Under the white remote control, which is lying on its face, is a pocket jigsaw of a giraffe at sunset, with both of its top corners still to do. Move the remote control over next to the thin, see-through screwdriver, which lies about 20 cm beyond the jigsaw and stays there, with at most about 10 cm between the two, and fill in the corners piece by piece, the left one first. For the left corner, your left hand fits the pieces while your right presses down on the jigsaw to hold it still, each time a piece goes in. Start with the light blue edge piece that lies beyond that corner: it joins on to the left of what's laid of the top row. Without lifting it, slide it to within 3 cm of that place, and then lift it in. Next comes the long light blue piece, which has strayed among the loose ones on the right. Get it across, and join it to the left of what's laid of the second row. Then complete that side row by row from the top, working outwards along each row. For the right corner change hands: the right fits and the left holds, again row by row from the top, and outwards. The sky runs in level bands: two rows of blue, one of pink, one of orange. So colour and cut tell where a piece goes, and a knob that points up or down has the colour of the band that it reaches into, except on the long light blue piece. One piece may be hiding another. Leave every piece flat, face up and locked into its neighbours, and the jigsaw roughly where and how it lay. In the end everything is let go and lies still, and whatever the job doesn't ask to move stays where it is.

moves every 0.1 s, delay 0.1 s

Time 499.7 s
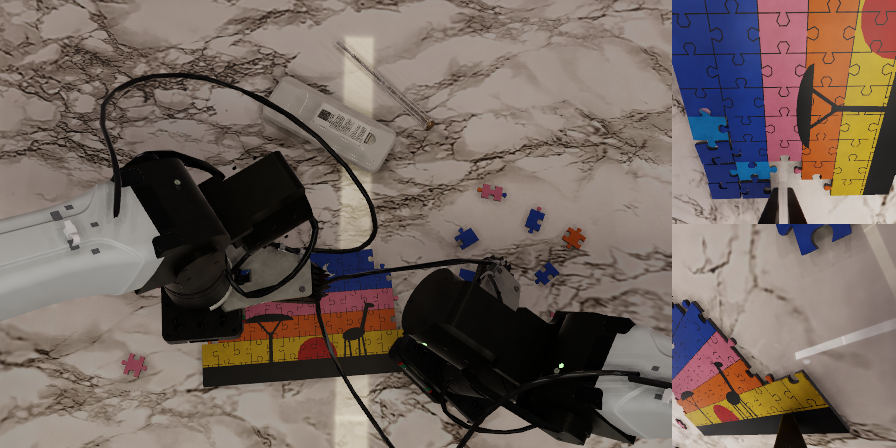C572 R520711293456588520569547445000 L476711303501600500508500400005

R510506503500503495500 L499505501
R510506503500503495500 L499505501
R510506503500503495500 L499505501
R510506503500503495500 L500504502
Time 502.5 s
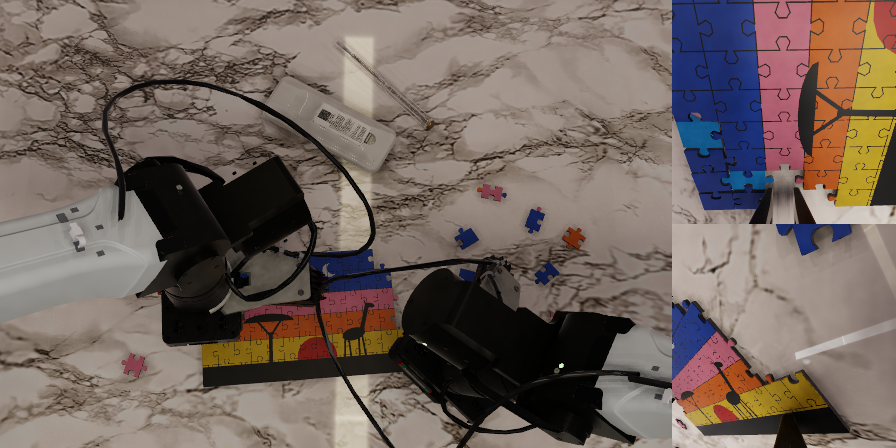C572 R520711293456588520569547445000 L476713303500600500507500400013

R510506503500503495500
R510506503500503495500
R510506503500503495500
R510506503500503495500
R510506503500503495500
R510506503500503495500
R510506503500503495500
R510506503500503495500
R510506503500503495500
R510506503500503495500
R510507503500503495500
R510506503500503495500
R510506503500503495500
R510506503500503495500
R510507503500503495500 L500500500500500500496
R510506503500503495500
R510506503500503495500 L500499500
R510507503500503495500 L500497500
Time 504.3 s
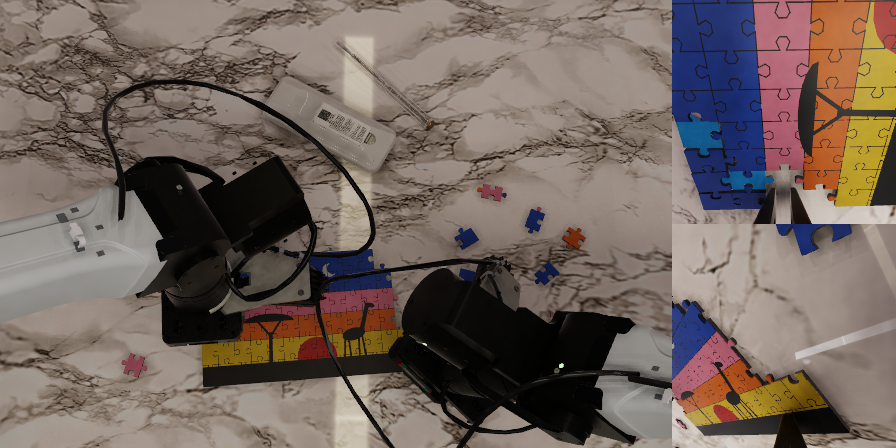C572 R520711293456588520569547445000 L476713303500600500507500400009

R510506503500503495500 L500492500
R510506503500503495500 L500488500
R510507503500503495500 L500477500
R510506503500503495500 L500466500
R510506503500503495500 L491464494501502499505
R510507503500503495500 L481465486500505499505
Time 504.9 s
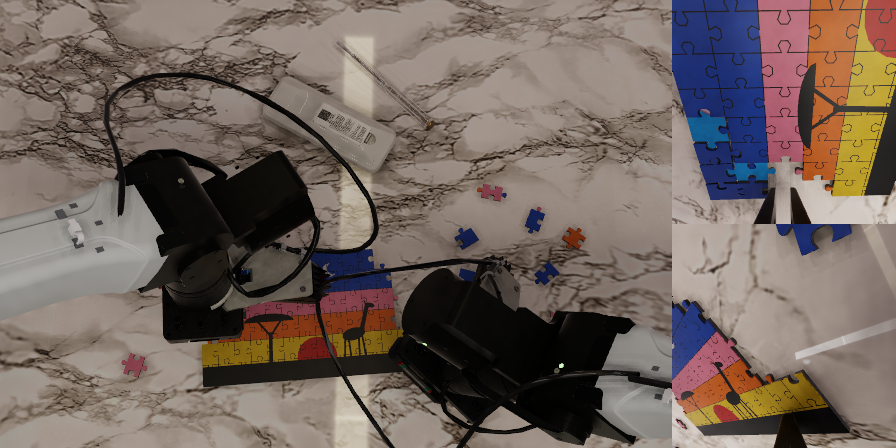C572 R520711293456588520569547445000 L476709304500600500507500400010

R510506503500503495500 L468472477500507499509
R510506503500503495500 L458483470499509501506
R510506503500503495500 L454493467498509502500
R510506503500503495500 L459496470497511502506
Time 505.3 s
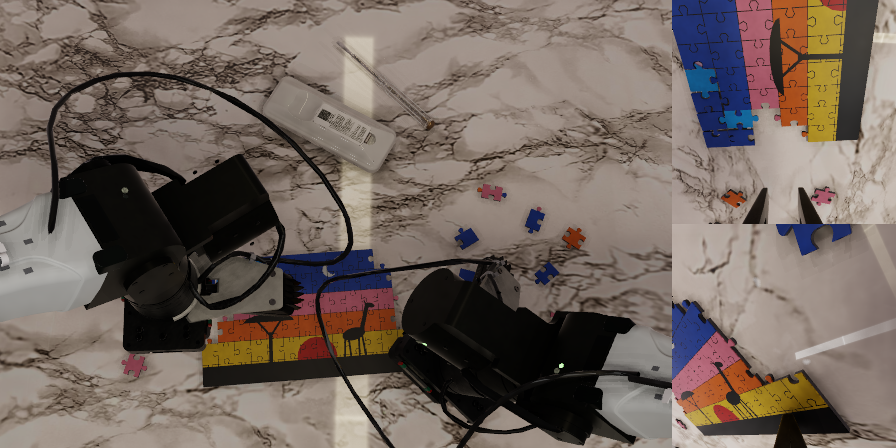C572 R520711293456588520569547445000 L467703298501600500501500400018

R510506503500503495500 L466496474498512501506
R510506503500503495500 L478496481498510500500
R510506503500503495500 L486504486498510500506
R510506503500503495500 L492510490498510500505
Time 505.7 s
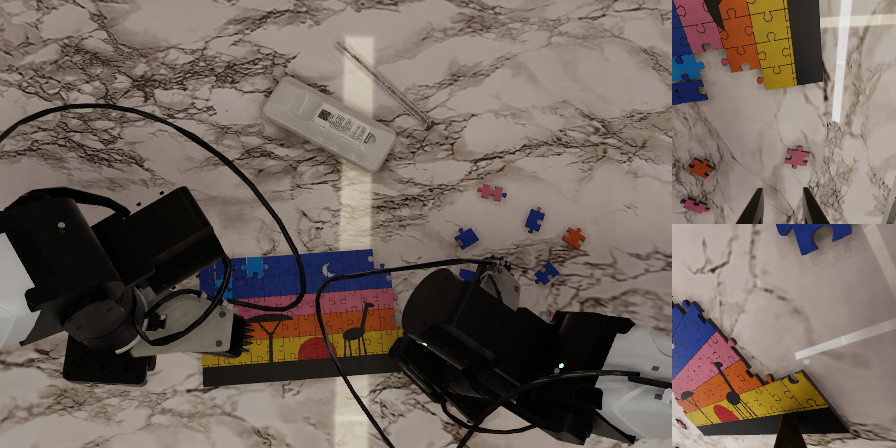C572 R520711293456588520569547445000 L460702293500600500492500400026

R510506503500503495500 L494514491497510500500
R510506503500503495500 L497514492498510500500
R510506503500503495500 L499513494498509499500
R510506503500503495500 L499514493497508500500
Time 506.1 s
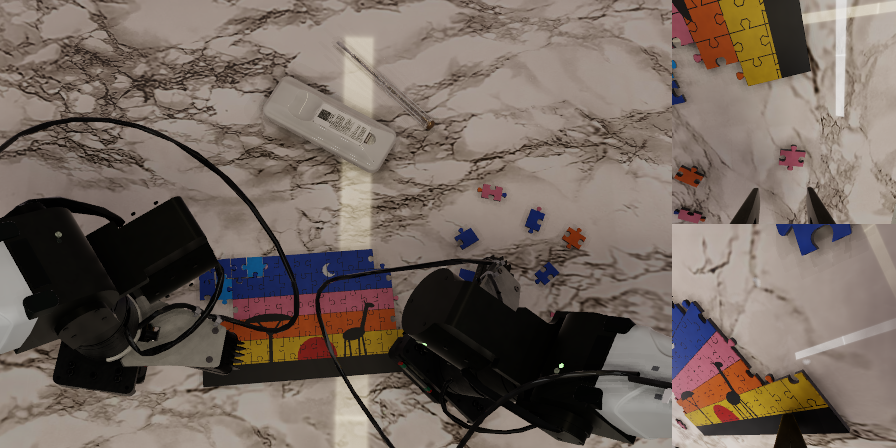C572 R520711293456588520569547445000 L458705292500600500484500401029

R510507503500503495500 L498515493497508500500
R510506503500503495500 L498512492497506500500
R510506503500503495500 L498511492497507500500
R510506503500503495500 L498511493496507500500
